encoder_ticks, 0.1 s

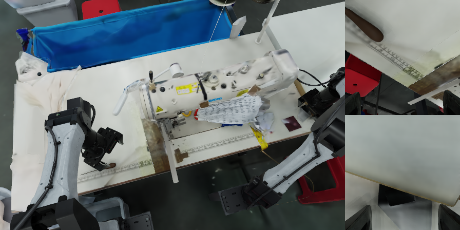R joints -55 125 91 -51 2 17, 244 -585 20, 3 -9 -100, -95 -31 0, 63. L joints 1 94 70 -76 13 -46, 247 194 116, -16 -22 -96, 74 -68 4, 80. Camera 63 38 811, 36 -10 -93, -26 -97 0
1424,3473,3088,1465,2066,2241,63,2055,3116,2843,1188,2195,1528,80

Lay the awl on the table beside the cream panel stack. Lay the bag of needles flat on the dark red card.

1424,3473,3088,1465,2066,2241,64,2048,3096,2860,1186,2212,1305,80
